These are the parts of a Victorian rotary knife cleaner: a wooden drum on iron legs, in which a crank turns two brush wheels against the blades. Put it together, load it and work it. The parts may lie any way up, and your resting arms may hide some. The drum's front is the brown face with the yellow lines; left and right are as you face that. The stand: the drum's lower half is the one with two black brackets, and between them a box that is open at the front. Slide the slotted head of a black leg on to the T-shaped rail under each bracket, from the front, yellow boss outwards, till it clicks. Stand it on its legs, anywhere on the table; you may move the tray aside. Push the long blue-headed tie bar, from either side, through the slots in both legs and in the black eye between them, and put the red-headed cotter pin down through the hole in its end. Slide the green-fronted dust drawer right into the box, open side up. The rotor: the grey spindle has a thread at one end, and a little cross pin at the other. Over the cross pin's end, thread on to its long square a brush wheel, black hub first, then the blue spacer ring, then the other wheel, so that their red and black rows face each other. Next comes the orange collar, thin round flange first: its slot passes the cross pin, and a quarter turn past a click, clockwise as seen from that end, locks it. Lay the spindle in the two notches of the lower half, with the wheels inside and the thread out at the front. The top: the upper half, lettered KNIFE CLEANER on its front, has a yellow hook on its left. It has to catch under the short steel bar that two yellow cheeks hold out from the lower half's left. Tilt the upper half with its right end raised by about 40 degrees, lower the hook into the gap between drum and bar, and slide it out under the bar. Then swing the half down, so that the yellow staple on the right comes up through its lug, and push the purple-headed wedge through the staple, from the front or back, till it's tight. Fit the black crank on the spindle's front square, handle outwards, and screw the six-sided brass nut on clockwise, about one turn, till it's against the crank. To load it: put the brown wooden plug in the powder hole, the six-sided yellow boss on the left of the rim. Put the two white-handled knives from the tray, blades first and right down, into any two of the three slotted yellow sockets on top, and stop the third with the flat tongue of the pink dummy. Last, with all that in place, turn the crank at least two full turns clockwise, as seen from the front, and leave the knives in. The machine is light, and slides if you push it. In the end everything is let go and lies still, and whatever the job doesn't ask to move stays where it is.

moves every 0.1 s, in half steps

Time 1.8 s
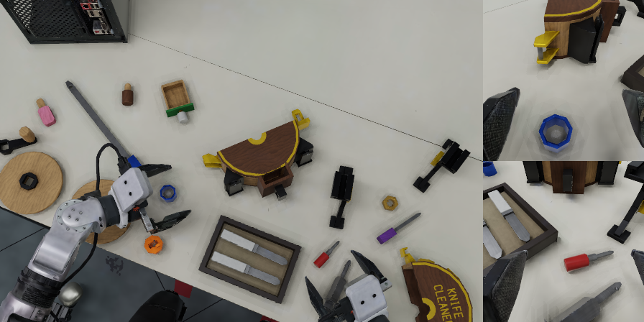C572 R536724278456541580588503547082e542702197 L475725309583540538543497410082e420705249

L492492538500478496500
L481482577503456490500
L472476602502440488492
L466478604501438487492
L465482600497438488491
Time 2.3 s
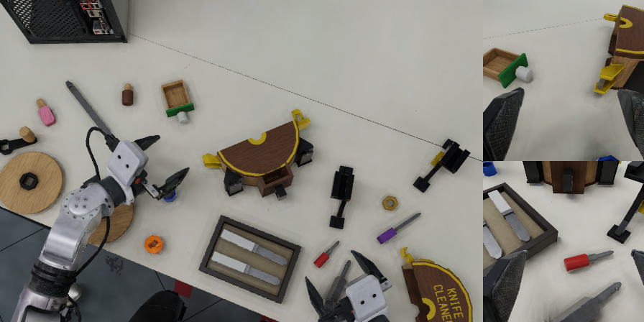C572 R536724278456541580588503547082e542702197 L472721326568533566571494430074e427709253

L465486596496438489495
L465490585491438489494
L466496576487438490495
L470502564482440492500
L472506554478442494500
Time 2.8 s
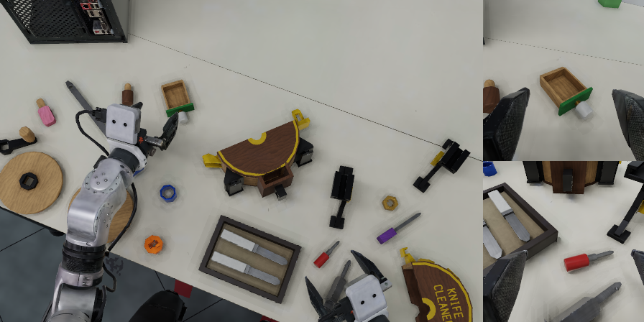C572 R536724278456541580588503547082e542702197 L466719345533535588594482472066e440711262

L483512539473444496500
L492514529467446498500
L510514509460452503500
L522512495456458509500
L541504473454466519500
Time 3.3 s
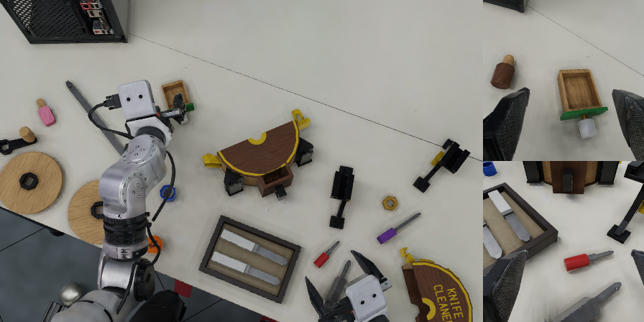C572 R536724278456541580588503547082e542702197 L467721349499559581597480516066e459706271

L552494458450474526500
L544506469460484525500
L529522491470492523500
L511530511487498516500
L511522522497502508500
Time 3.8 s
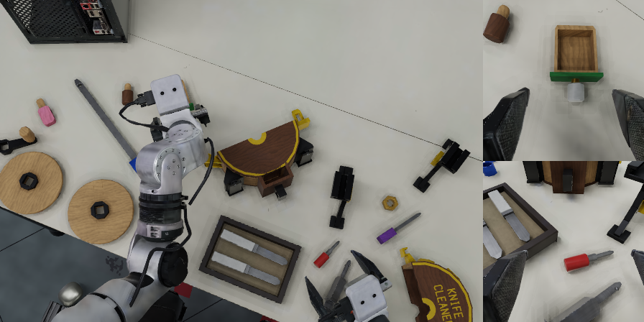C572 R536724278456541580588503547082e542702197 L473727345482577561595498530066e470698276

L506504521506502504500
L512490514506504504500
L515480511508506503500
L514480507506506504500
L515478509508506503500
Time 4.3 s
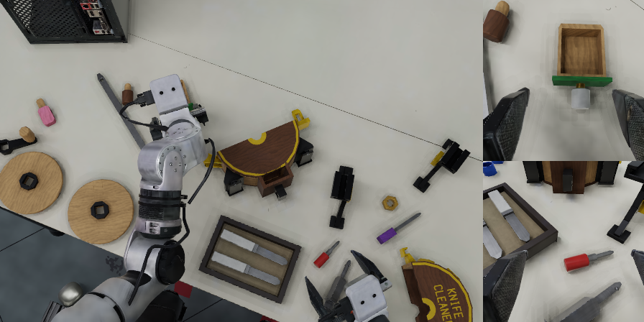C572 R536724278456541580588503547082e542702197 L472729346481577561595499531066e469698276

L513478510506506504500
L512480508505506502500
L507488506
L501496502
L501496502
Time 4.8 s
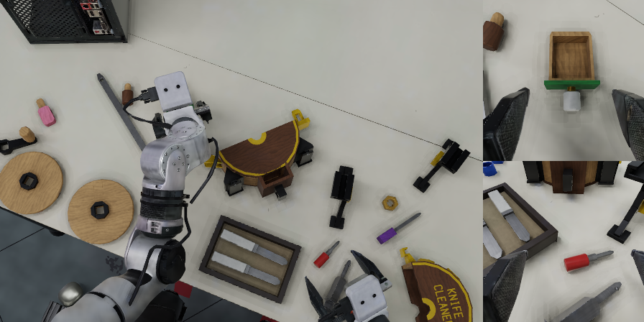C572 R536724278456541580588503547082e542702197 L474727347482575563596499528066e469697277

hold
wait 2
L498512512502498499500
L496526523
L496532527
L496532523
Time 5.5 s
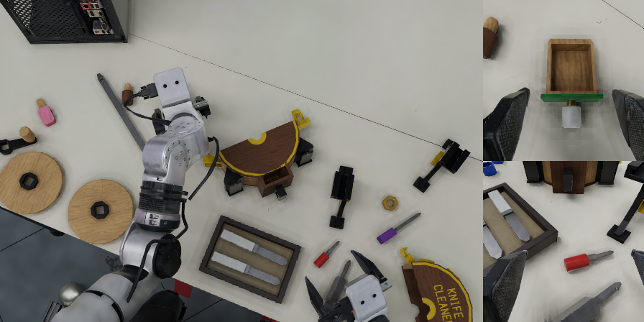C572 R536724278456541580588503547082e542702197 L473730350481575564596499529066e468696279

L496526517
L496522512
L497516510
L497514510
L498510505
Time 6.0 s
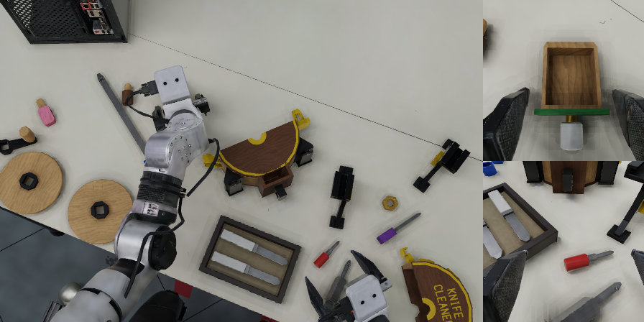C572 R536724278456541580588503547082e542702197 L472734353481575564596499529066e466694281

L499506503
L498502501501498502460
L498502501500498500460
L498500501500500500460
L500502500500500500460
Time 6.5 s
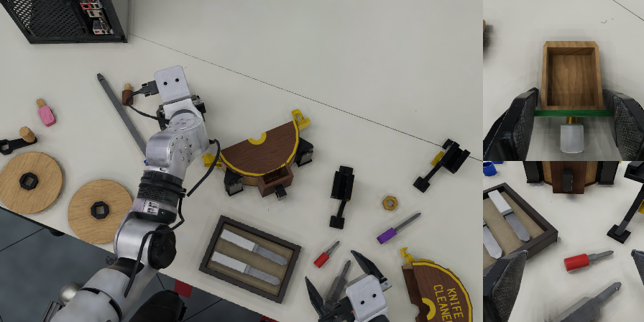C572 R536724278456541580588503547082e542702197 L472735353481575564596499529051e466693281

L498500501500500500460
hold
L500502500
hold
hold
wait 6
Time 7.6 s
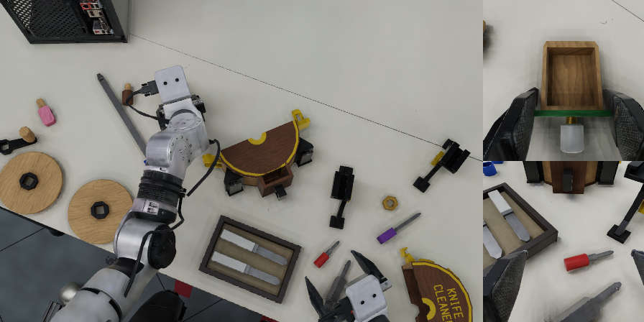C572 R536724278456541580588503547082e542702197 L472735354481574564596499529051e466694281

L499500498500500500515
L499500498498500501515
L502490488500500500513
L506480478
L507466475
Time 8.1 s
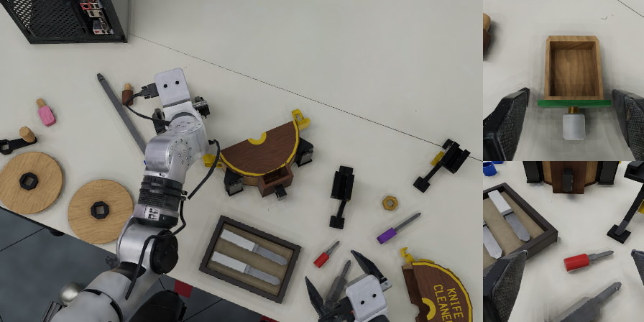C572 R536724278456541580588503547082e542702197 L472733351481575564596499529066e467695280

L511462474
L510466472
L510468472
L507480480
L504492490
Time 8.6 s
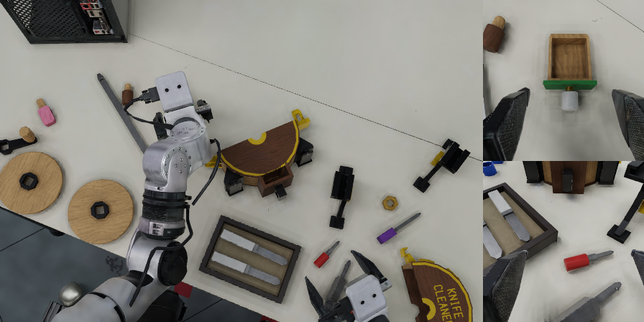C572 R536724278456541580588503547082e542702197 L474726347481574564596499530066e470698276

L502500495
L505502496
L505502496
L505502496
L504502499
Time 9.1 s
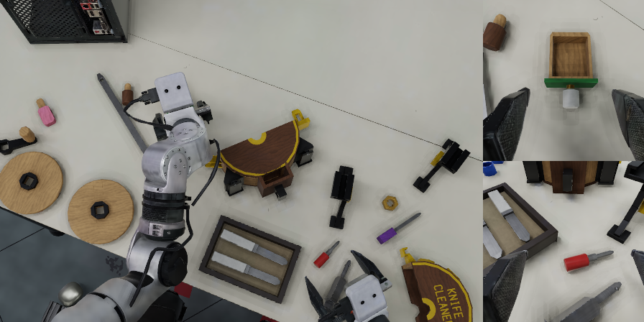C572 R536724278456541580588503547082e542702197 L474726346481574564596499530066e470698276

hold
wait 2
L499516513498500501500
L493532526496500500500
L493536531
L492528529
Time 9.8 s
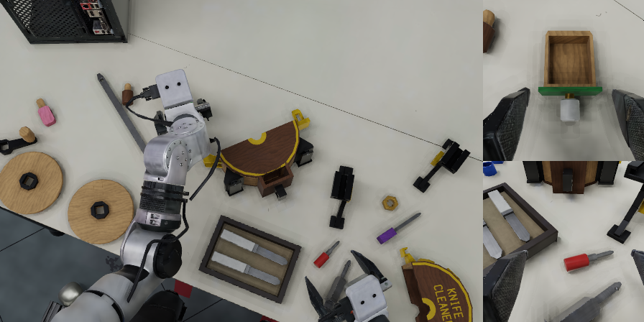C572 R536724278456541580588503547082e542702197 L473732350482576562596499529066e468696279

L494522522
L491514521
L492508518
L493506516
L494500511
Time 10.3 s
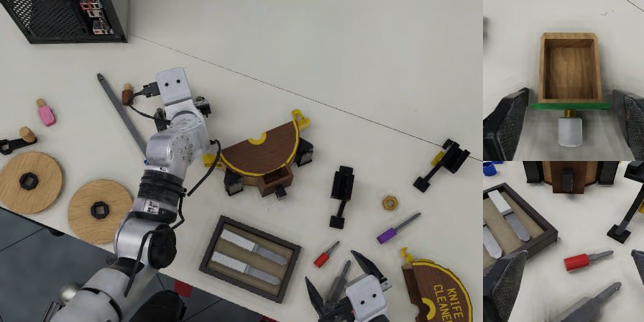C572 R536724278456541580588503547082e542702197 L473735352482576562596499529066e466693282

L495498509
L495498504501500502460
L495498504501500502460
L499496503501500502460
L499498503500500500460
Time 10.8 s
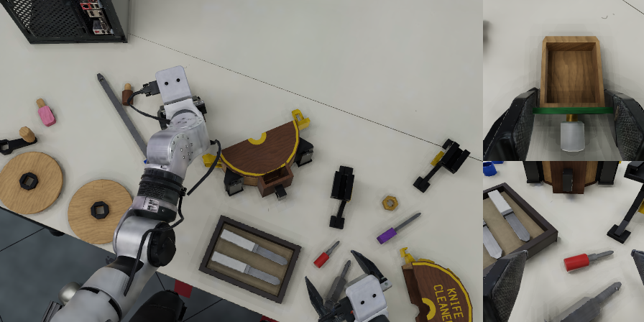C572 R536724278456541580588503547082e542702197 L472736353481576563596500529051e466693282

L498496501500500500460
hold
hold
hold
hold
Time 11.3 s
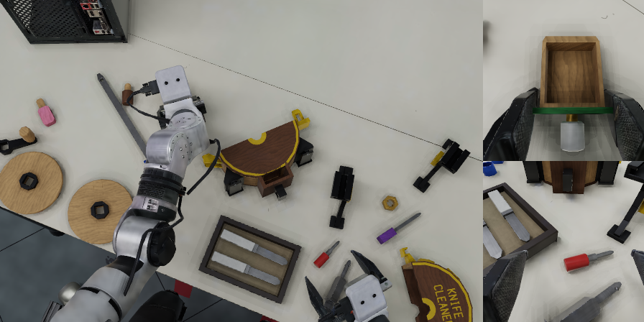C572 R536724278456541580588503547082e542702197 L472735353481576562596500529051e466692282

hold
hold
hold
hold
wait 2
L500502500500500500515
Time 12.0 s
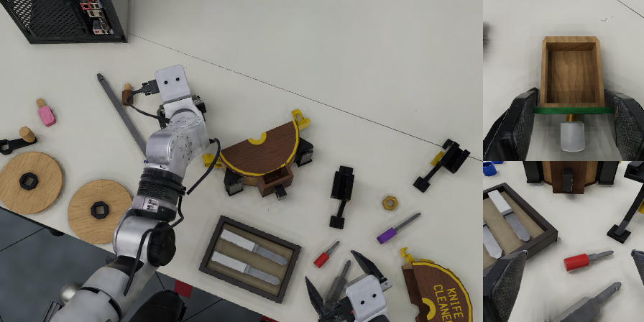C572 R536724278456541580588503547082e542702197 L472735353481576563596499529052e466693282

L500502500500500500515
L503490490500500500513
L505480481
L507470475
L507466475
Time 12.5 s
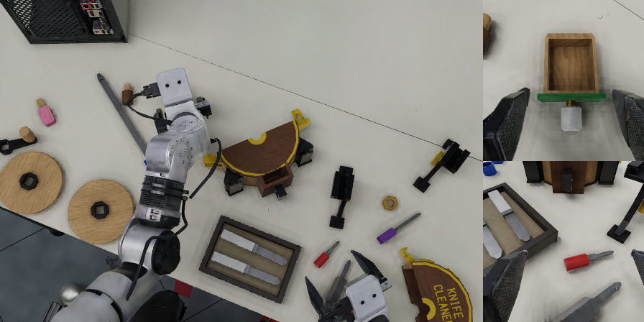C572 R536724278456541580588503547082e542702197 L473732350481575563596500529066e468695279

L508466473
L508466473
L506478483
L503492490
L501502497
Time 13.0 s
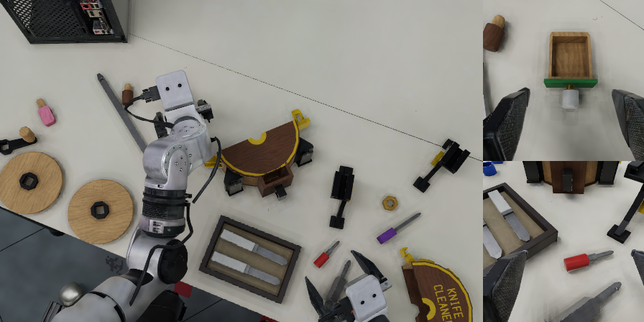C572 R536724278456541580588503547082e542702197 L474726347481575563596500530066e470697277

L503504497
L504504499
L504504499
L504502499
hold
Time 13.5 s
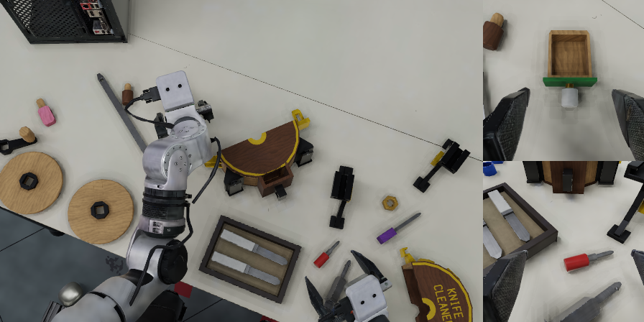C572 R536724278456541580588503547082e542702197 L474726347481575563596499529066e470697277

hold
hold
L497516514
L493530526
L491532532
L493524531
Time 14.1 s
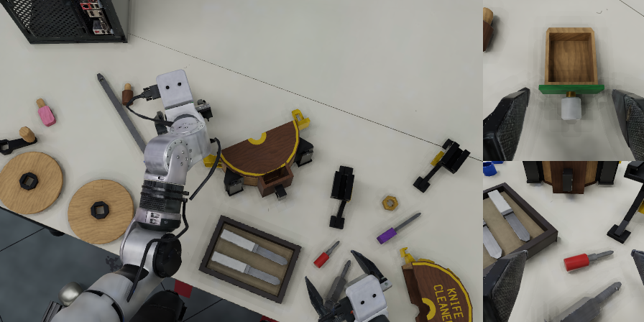C572 R536724278456541580588503547082e542702197 L473732350482576562596500529066e468696279

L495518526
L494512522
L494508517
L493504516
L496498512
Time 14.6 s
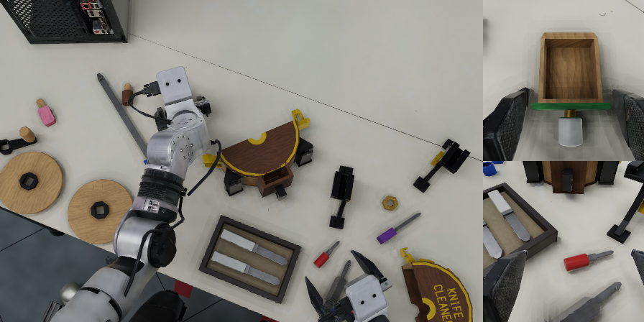C572 R536724278456541580588503547082e542702197 L473736353481576562596500529066e466693282

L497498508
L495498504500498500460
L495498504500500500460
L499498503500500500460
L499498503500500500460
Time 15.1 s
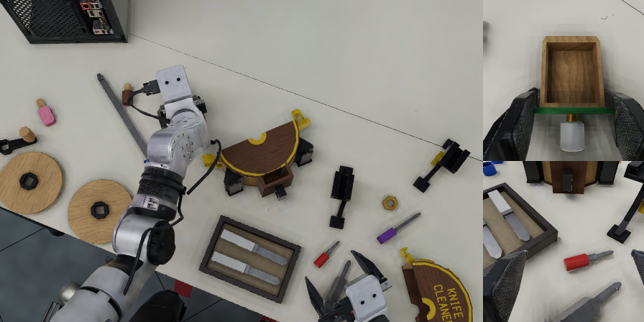C572 R536724278456541580588503547082e542702197 L472736354481576562596500529051e466692283

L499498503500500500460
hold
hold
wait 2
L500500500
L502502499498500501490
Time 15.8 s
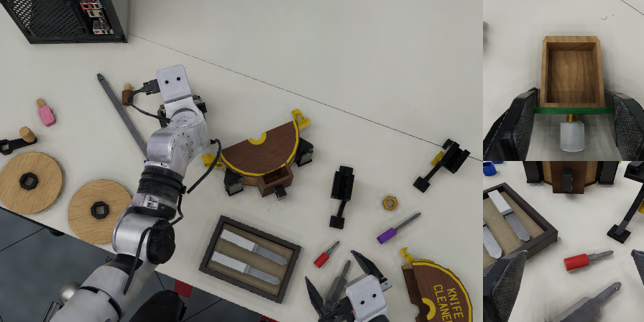C572 R536724278456541580588503547082e542702197 L472736354481576562596500529051e466691283

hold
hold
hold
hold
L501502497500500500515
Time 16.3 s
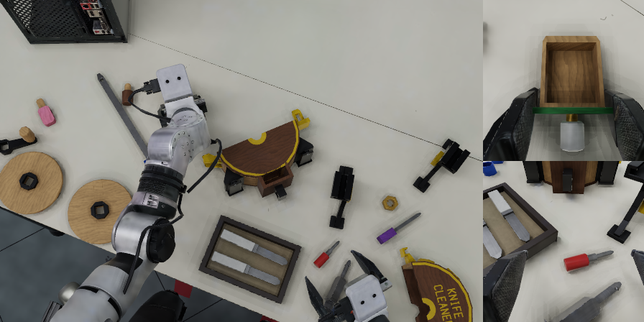C572 R536724278456541580588503547082e542702197 L473736354481576562596500529052e466691283

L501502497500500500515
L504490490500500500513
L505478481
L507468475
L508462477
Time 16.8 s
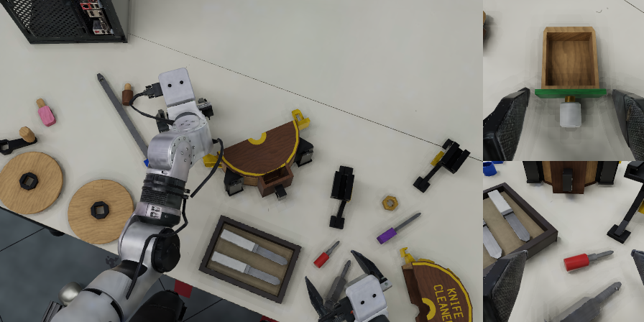C572 R536724278456541580588503547082e542702197 L474733350481577561596501529066e468694280

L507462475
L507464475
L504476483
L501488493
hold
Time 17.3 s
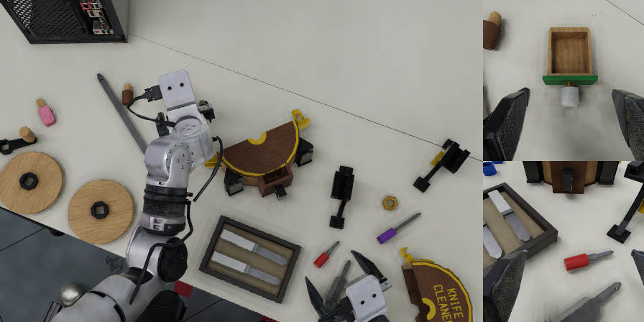C572 R536724278456541580588503547082e542702197 L475727347481576562596501529066e470696277

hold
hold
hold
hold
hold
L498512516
